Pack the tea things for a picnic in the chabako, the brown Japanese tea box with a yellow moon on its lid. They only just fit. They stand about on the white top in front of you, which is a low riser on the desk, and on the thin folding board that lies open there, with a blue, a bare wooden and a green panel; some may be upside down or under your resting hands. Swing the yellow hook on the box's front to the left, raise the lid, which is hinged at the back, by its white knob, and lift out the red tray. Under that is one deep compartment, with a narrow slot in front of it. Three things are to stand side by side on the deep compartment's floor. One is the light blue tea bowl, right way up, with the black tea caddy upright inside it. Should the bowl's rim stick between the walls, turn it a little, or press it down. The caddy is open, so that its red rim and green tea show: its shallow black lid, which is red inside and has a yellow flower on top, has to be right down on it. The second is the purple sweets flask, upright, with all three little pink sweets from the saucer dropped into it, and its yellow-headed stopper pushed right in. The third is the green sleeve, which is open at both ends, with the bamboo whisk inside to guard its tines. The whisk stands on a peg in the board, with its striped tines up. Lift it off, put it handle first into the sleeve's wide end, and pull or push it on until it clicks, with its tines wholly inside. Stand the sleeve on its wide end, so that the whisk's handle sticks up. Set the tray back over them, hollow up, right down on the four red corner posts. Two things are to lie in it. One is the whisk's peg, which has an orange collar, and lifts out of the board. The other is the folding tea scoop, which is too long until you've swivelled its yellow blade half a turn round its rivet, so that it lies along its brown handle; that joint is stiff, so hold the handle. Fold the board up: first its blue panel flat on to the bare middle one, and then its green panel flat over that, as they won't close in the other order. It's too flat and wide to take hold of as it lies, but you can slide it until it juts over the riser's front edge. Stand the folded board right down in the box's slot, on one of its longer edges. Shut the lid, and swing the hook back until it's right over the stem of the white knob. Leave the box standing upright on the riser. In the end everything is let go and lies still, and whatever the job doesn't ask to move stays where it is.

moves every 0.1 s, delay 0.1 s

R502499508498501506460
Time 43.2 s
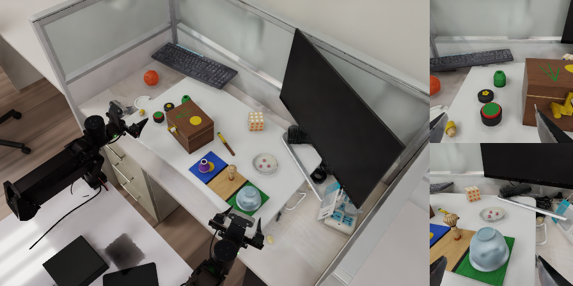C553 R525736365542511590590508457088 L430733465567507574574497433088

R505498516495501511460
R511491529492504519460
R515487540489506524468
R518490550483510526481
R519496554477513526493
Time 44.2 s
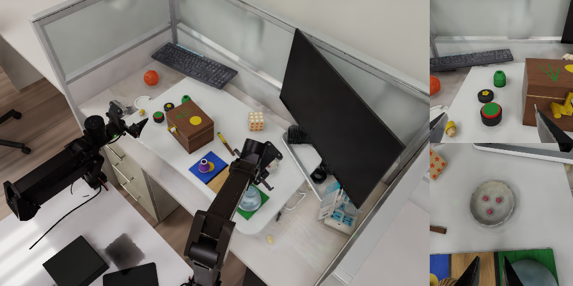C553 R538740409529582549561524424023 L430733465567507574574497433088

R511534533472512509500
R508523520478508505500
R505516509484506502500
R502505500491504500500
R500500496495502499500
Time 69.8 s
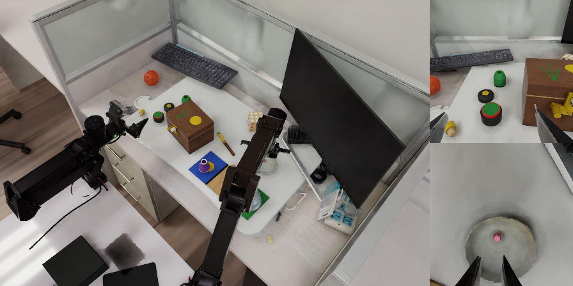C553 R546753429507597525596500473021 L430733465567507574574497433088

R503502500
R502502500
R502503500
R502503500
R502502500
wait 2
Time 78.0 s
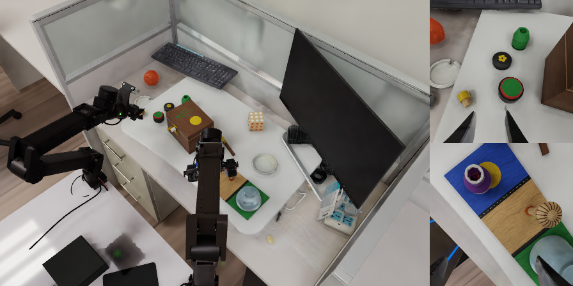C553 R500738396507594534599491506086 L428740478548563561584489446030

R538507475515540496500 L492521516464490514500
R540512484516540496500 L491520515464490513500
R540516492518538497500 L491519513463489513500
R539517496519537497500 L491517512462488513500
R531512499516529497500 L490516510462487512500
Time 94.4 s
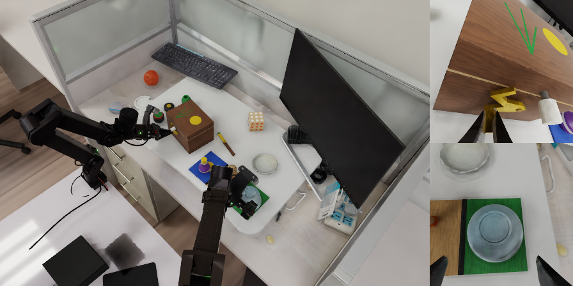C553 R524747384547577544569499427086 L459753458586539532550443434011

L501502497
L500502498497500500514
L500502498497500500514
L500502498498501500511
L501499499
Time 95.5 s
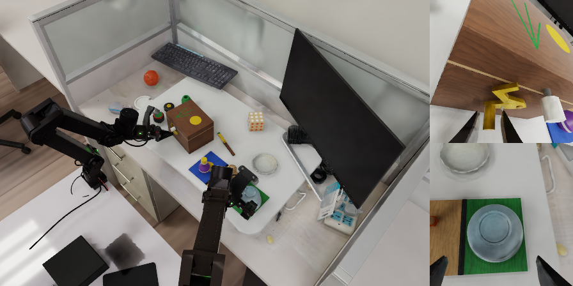C553 R524747384547577544569499427086 L459754457586540530550441437023

hold
hold
L491495497
L482491494
L467489487500500503510
L455487482500500505510
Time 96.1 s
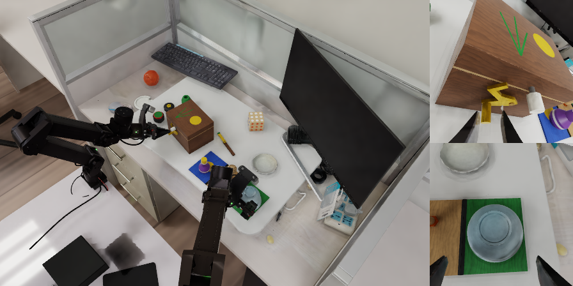C553 R524747384547577544569499427086 L455749456588536532548441435026

L476490481511499513505
L503495482522499520500
L516491492532495519500
L517486500536492515500
L514485503530492509500
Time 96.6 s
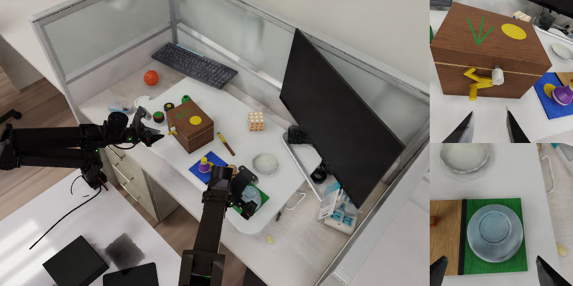C553 R524747384547577544569499427086 L453742447581541542555475420033

L511485504523493504500
L505490504513495502500
L501493504506496500500
L499497504
L499499503
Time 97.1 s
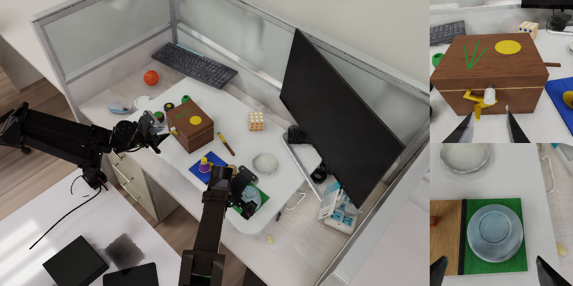C553 R524747384547577544569499427086 L456738448575534557560500420033

L499499502
hold
hold
hold
hold
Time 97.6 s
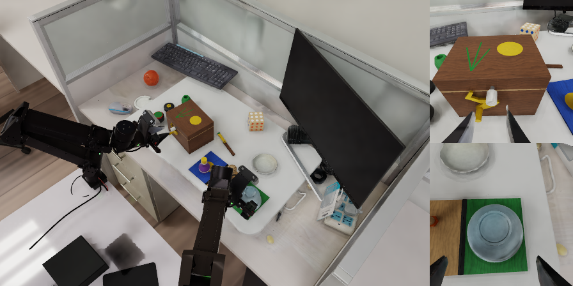C553 R524747384547577544569499427086 L456738448575533558561500421033

hold
L505504504
L509506508
L511503508
L509500505500502498500
L508499504
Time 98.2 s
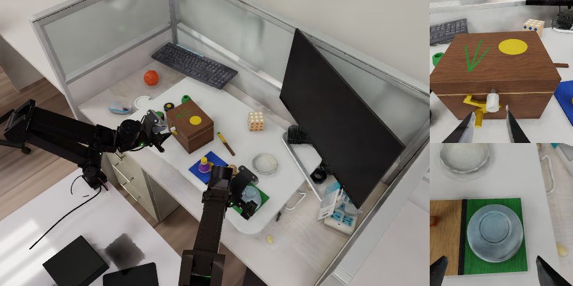C553 R524747384547577544569499427086 L459741451574535558562501421033

L507500504
L507500504
L507500504
L505499502
L504498502
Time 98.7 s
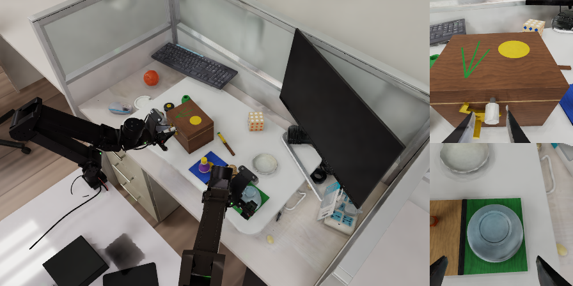C553 R524747384547577544569499427086 L461742453574535558561500421033

L505499502
L504499501
L502498500
L501498500500501499476
L501498500500501500476
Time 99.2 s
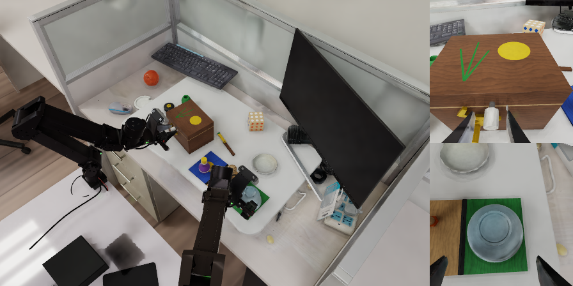C553 R524747384547577544569499427086 L462742453574534558561500421027

L501498499500501500487
hold
hold
hold
L500499501500500500505
hold
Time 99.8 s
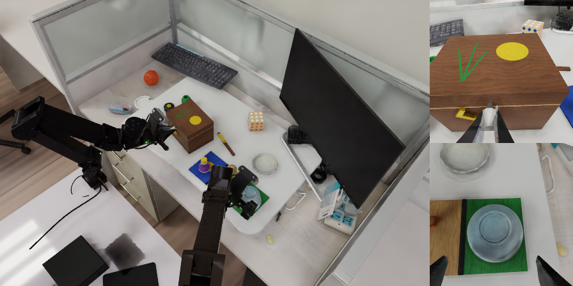C553 R524747384547577544569499427086 L462742453575535557560500420013

hold
hold
L501490501499500501500
L501481501498500503500
L504469504496500504500
L507462506494499506500
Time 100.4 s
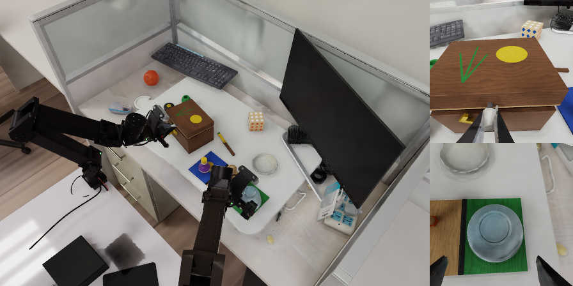C553 R524747384547577544569499427086 L463737454574538556560501420013

L512461509494499507500
L515465511493500508500
L519470514493500508500
L522471517493500507500
L525474519494500507500
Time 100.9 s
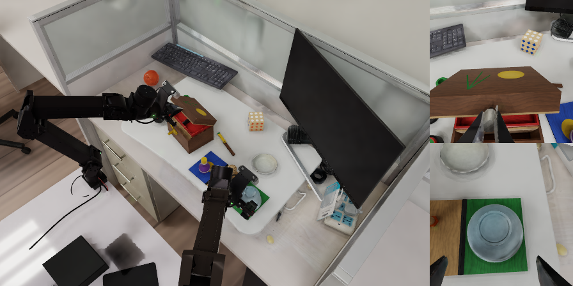C553 R524747384547577544569499427086 L471719460568552552560500420013

L527478520494500507500
L528483521494500507500
L528487521495500507500
L520492515496500505500
L521496515496500504500
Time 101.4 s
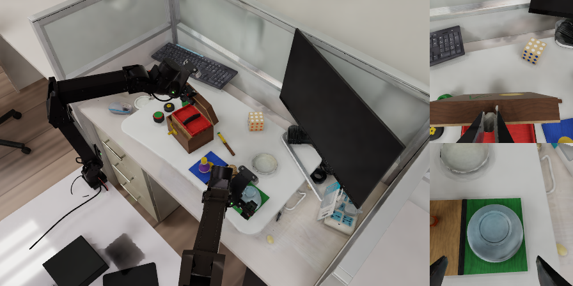C553 R524747384547577544569499427086 L484711470560565546561500421013

L524498518496500505500
L521498516497500504500
L518502512497501504500
L516504511497501503500
L516504511498500503500
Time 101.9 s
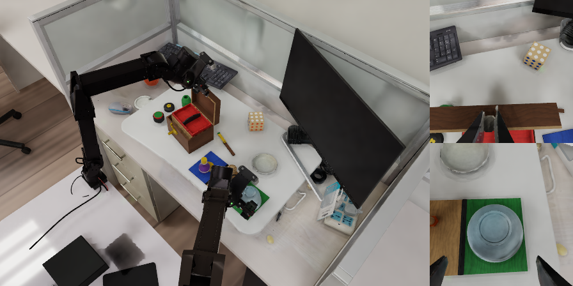C553 R524747384547577544569499427086 L494710477555572542561500421013

L512504508498500503500
L510504506
L505503503
L505503503499500501500
L506504504
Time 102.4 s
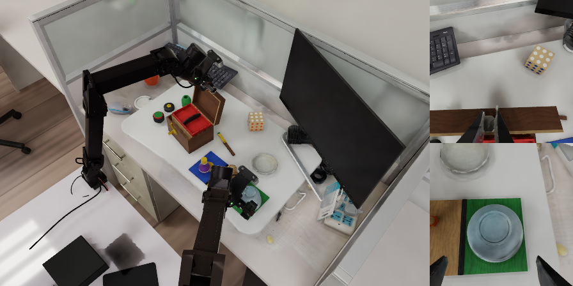C553 R524747384547577544569499427086 L498712481553575541561500421013

L507504504499500501500
L506504503498500502500
L506505504
L504504502
L502503501
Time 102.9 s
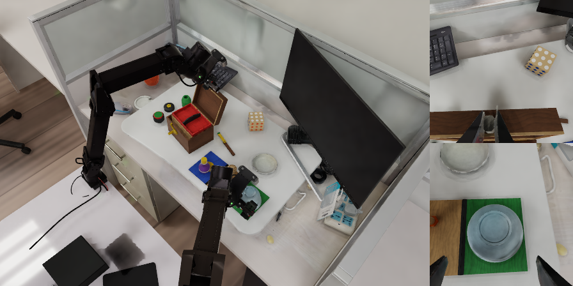C553 R524747384547577544569499427086 L501713483551577539561500421013

L501502500
L501502500
L501502500
L501502499500501500517
L501502499500501500517
L500502499499500501511
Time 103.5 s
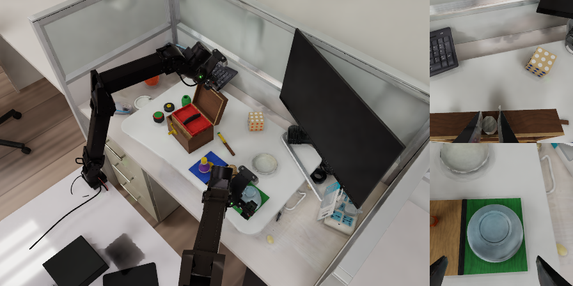C553 R524747384547577544569499427086 L501713483551576539561500421023

hold
L499501498
hold
hold
hold
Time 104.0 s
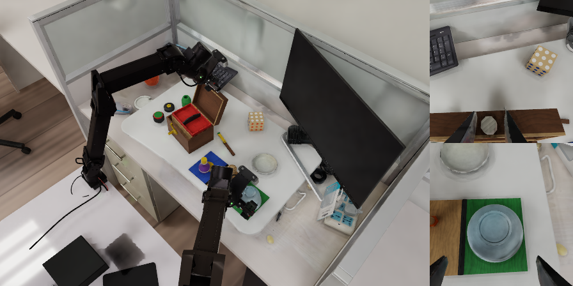C553 R524747384547577544569499427086 L501714483551577539561500420029

hold
hold
hold
L494493496
L489486492
L472487479499501493500
